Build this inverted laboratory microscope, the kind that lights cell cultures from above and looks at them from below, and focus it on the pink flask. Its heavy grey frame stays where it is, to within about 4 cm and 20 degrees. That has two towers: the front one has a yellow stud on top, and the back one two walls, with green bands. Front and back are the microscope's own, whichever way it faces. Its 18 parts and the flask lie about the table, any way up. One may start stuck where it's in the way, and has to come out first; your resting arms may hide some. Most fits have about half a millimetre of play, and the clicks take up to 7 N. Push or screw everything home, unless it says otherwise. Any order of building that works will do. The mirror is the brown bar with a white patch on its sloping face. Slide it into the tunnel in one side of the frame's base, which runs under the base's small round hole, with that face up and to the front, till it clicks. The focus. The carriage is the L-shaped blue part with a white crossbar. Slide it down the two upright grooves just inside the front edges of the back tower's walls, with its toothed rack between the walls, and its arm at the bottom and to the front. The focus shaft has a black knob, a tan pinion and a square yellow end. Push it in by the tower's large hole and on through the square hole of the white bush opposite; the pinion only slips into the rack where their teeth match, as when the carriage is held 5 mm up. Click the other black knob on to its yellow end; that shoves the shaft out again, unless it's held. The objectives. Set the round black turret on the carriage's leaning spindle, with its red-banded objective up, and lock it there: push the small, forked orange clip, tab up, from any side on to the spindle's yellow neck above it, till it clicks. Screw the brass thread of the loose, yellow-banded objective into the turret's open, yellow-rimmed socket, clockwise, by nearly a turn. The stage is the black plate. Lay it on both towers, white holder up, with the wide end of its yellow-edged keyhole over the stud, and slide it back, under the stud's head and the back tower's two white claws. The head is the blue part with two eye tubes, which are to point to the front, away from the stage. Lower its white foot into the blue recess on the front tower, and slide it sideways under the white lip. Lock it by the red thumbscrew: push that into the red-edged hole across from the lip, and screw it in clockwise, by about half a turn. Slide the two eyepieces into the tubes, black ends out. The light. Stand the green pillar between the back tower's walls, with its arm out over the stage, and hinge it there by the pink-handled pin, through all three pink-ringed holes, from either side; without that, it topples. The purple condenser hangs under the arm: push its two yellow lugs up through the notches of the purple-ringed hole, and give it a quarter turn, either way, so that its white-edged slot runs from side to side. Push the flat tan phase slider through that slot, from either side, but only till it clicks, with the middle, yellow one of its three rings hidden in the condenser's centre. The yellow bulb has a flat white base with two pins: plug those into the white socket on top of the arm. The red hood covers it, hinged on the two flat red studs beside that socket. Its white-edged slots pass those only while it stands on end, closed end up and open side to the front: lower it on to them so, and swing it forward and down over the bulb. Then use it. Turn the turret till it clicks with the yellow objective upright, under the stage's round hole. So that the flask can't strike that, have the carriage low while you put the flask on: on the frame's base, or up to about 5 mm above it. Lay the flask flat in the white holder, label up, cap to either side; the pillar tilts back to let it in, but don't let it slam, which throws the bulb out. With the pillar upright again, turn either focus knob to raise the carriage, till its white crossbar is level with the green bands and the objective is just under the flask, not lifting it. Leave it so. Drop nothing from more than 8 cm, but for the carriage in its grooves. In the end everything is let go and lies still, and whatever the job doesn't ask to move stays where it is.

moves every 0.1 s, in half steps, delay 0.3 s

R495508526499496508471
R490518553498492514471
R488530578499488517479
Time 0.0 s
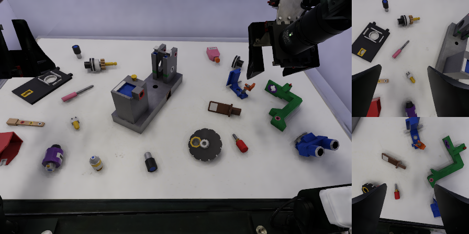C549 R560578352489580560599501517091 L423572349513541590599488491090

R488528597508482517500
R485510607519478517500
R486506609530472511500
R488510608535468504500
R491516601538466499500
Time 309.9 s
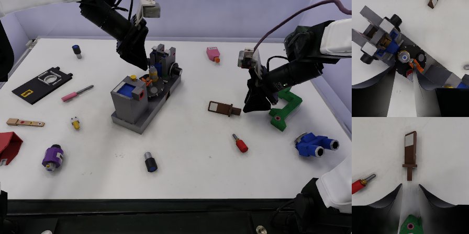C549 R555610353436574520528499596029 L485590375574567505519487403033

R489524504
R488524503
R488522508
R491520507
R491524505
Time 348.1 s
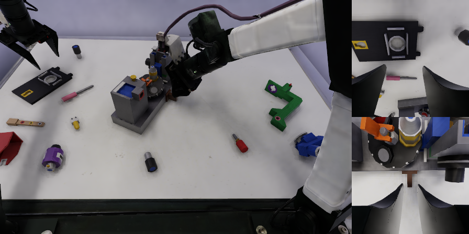C549 R504610367437571531544499590025 L398602393482597519551492586071

L477542483486494507500
L479540484487494505500
L486530487489496504500
L493516491495498502500
L500500496
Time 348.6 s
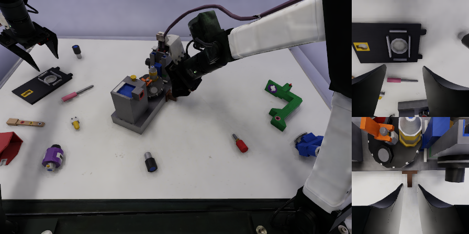C549 R504610367437571531544499590025 L396605392480597516550496587071

L503490499
L502482505
L503480508
L503482508
L502482505
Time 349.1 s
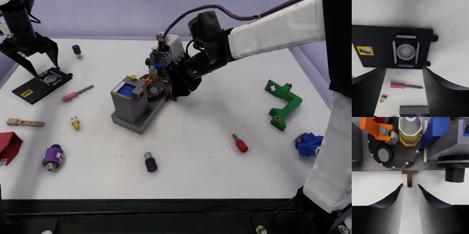C549 R504610367437571531544499590025 L395610390479597511549501587071

L502482505
L502482505
L503482503
L504484502
L504488502
L504492502
hold
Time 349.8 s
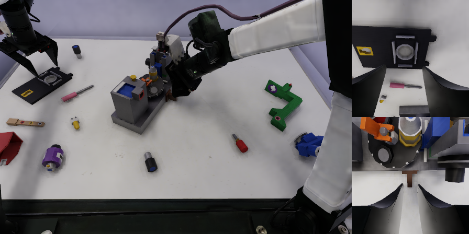C549 R504610367437571531544499590025 L394608391479597512549500587071

L503504499
L502504501
L502504501
L500510500
L500516500
L497522501
L498528499
L499530497
L496530498
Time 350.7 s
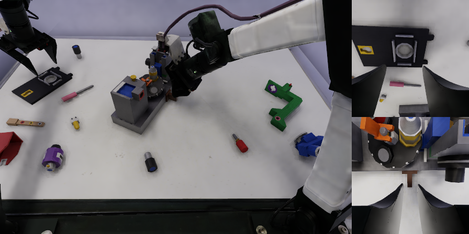C549 R504610367437571531544499590025 L394607391478597514549498587071

L496524500
L495524502
L494530499497500501500
L492528499
L492530499
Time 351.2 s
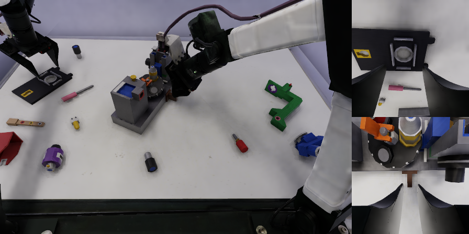C549 R504610367437571531544499590025 L394611392478597514549498587071

L491536496
L490540493
L490536493
L489534495
L489536495
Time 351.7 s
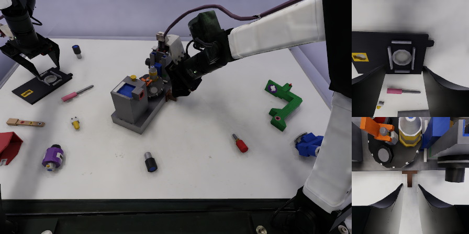C549 R504610367437571531544499590026 L394613392478597515549498587071

L490536493
L489536491494500499500
L490534489494500499500
L490532489494500499500
L490530489494500499500
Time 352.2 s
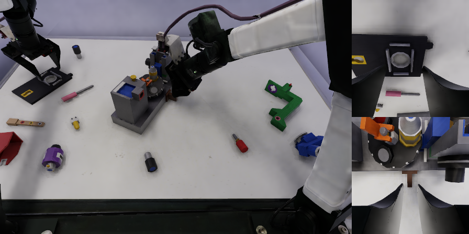C549 R504610367437571531544499590026 L394614393478596516549497587071

L490526489494500499500
L491522490494500499500
L494518493
L498516495
L502514496
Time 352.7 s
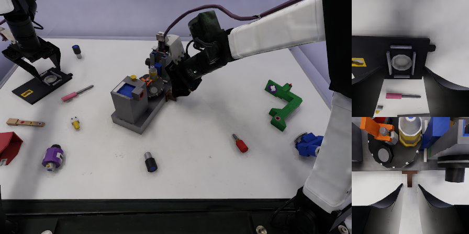C549 R504610367437571531544499590026 L393616392478596515548498588071

L502514496
L502514496
L502514496
L503510499
L503506499
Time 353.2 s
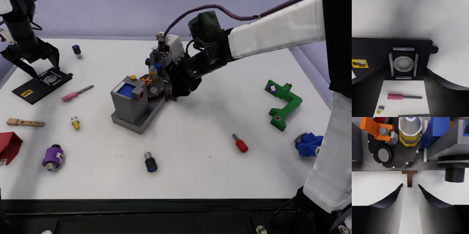C549 R504610367437571531544499590026 L392616392478597514549498587071

hold
L502496501
L502496501500500500460
L502496501500500500460
L502496501502500501460
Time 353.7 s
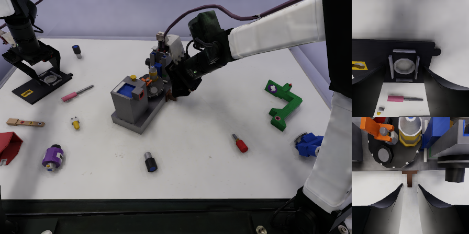C549 R504610367437571531544499590026 L392618392478597513549499587071

L502496501500500500460
L502498501500500500460
L502498501500500500460
hold
hold
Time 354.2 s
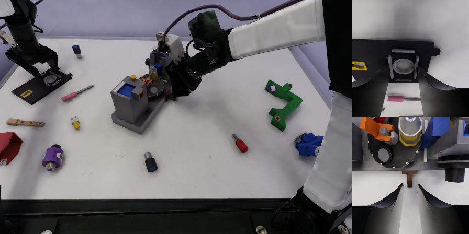C549 R504610367437571531544499590026 L392618392478597513549499587052

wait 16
R502482496497506503500 L499484502
R503466493492510508500 L499468502
R502434486485518515500 L514440504507498499490
R501402478477524523500 L532420503512496498490
R486366477475526533500 L562404498520492493490
R477344477473526538500 L589376501533490490490
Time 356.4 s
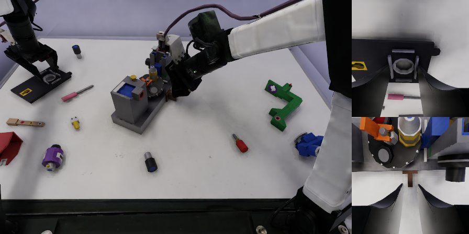C549 R504610367437571531546502589026 L392616392478597513549499587052

R480380481478518530500 L576380505534492493490
R455406487478508530500 L585370506542490490490
R432428497478500530500 L586380509546488485490
R413444506480496531500 L587404494541486481490
R403464513483494530500 L585410491539486480490
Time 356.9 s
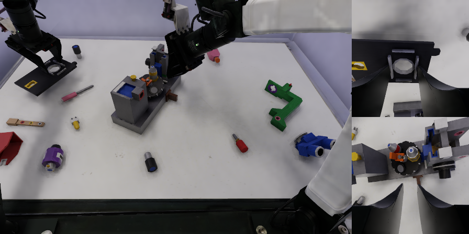C549 R500590366430563533555519581026 L403603391480596520546491588052

R402486506484492528500 L587408496542488479490
R429494502489494521500 L562428503534492482490
R431484507489496526500 L558432497534492482490
R428474510487500531500 L560432491533492479490
R423468512488500534500 L562438483531494479490
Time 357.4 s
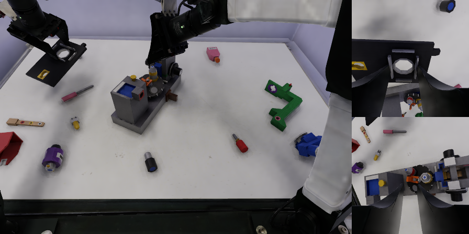C549 R486582369421554527550535579026 L417588388485592535539473588052

R417474506481502540500 L566428483533496479490
R416476498474504541500 L565426485536496478490
R419472496469504546500 L553438488532496481490
R423470493467504547500 L544450489528496481490
R428470491466502544500 L532460496524498484490
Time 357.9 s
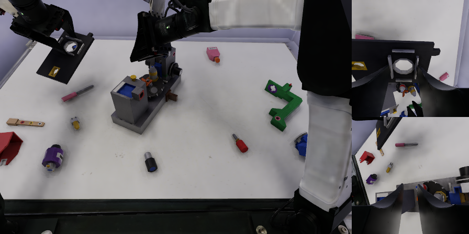C549 R474582371413544523545550574026 L427580384491589545532460586052

R434472487467500540500 L526470500521498487490
R451478488476500531500 L520474504517500490490
R457482488481498524500 L517476505515502491490
R464480489485498520500 L515476506514502493490
R466484492488498517500 L515476506514502493490
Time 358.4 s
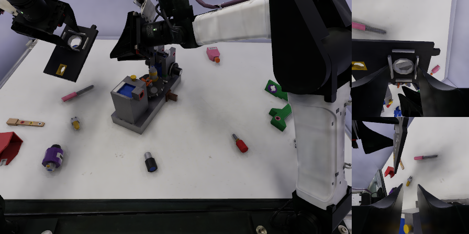C549 R461580371406528519534573559026 L432575381495585552527451583052

R475486493493498512500 L513476506513502495490
R476484496498498510500 L513476506513502495490
R477482497500498511500 L511478505513502495490
R474482500502498510500 L509482504511502496490
R477488499501498509500 L505490504505502498490
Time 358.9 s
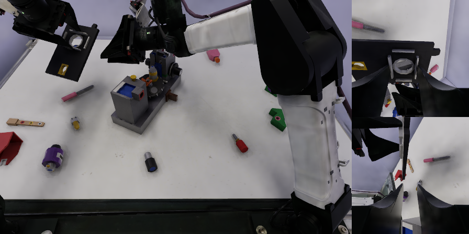C549 R456580369404522516527582550026 L433574381496584553526449582052

R477490497501498507500 L503498503
R479490498 L501506503
R483488499504500506500 L499506502
R487488501505500504500 L499506502
R491488501505500504500 L499506502
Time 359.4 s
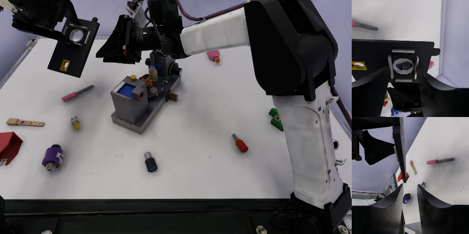C549 R453580369403520515525584549026 L434571382498582558526445579052

R493490501 L499506502
R493492501 L499506502
R493492501 L499506502
R493492501 L499506502
R493494501 L499506502
R496496500
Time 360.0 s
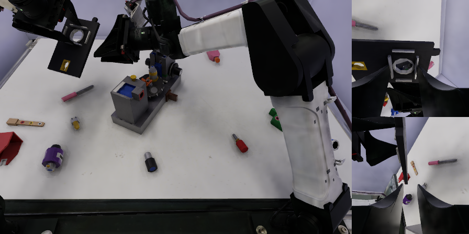C549 R452579369403519515524584549026 L434571382498582558526445579052

hold
L498496499
R503502503 L498494499
L498494499
L498494499
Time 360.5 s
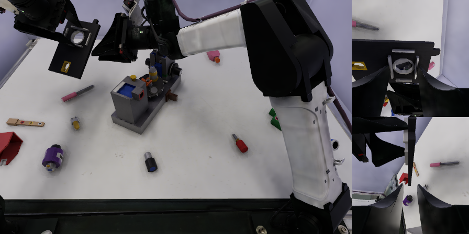C549 R451578369403517515522583551026 L434573382498582557526446580052

L498494499
L498496499
hold
hold
hold
hold
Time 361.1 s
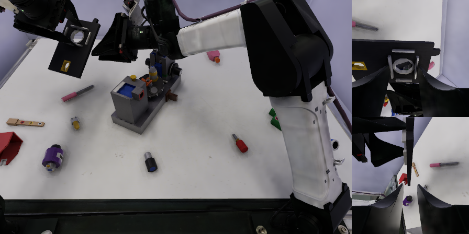C549 R451578369403517515522583551026 L434572382498582557526445580052

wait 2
R494502499
R489502500
R484502502
R480502502
R476502500
R475504498498498499500
R476506496
R477508497
R477510499494498498500
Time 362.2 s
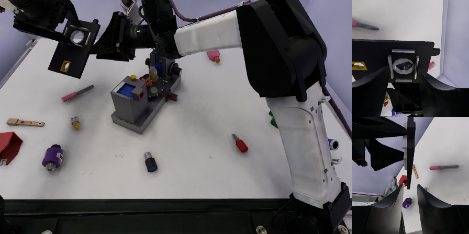C549 R448578370403516516522583552026 L434572382498582557526446580052

R477508499
R477508499
R479508498
R477508497
R484508497
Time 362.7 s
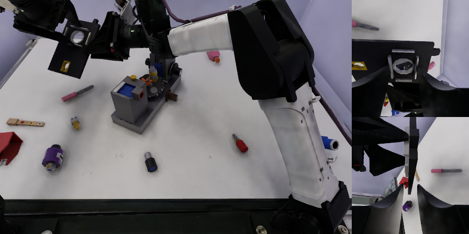C549 R444578371402515515521583552026 L434572382498582557526446580052

R484508497
R484510497
R486506498
R489506495
R494506493
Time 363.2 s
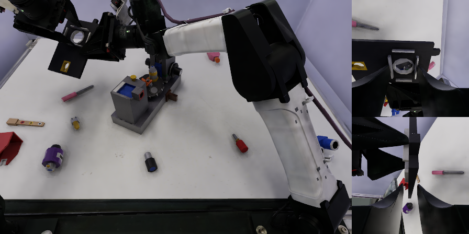C549 R442579371402516515521583552026 L434572382498582557526446580052

R495506496
R495504496
R495504496
R495504496
R497504497
R499504497
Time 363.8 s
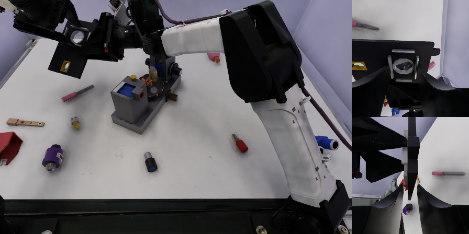C549 R441579371402516515521583551026 L434572382498582557526446580052

hold
hold
hold
R500500500502500501474
R500500500502500501474
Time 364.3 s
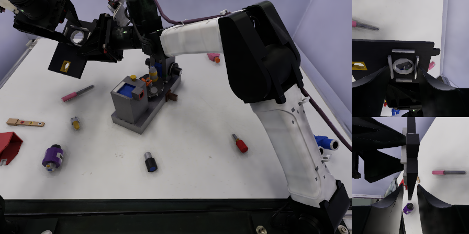C549 R440579370403517514522583550026 L434572382498582557526446580052

R500500500502500501484
R502502501502500501493
R502502501502500501493
R500500500502500501493
hold
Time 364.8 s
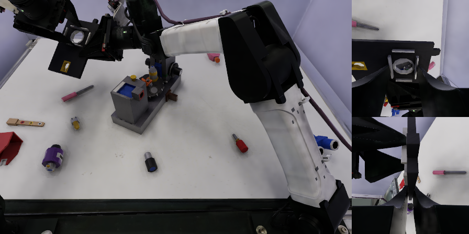C549 R440579370402517514522584550008 L434572382498582557526446580052

hold
hold
hold
L500498500500500500520
L502498501500500500520
L502500501500500500520
L500500500
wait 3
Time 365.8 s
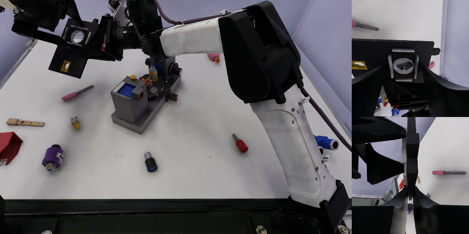C549 R440579370403517515522584550008 L434572382498582557526446580071

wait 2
L500486489
L501472478
L500462470
L500456465
L501472472
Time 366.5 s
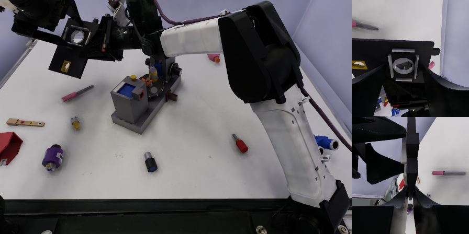C549 R440579370402516515522583551008 L434572382498582557526445580071

L502492481
L501510487493500501500
L502518490491500501500
L501518492493500501500
L502516494493500501500
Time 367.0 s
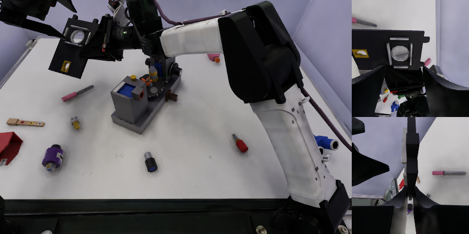C549 R440579370402516515522583551008 L434563378498580560526443578071

L502516494493500501500
L502514496
L500512500
L499510502
L498508504
